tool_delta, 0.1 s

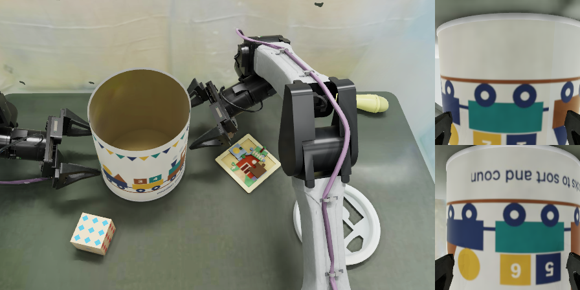R -2 614 407, -84 43 -33, 39 4 -92, 89. L -184 632 347, 92 37 14, -16 1 99, 89. Camera 713, 8 86 51, 100 -10 0

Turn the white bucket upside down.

R513504512497500504499 L497503500499500501501
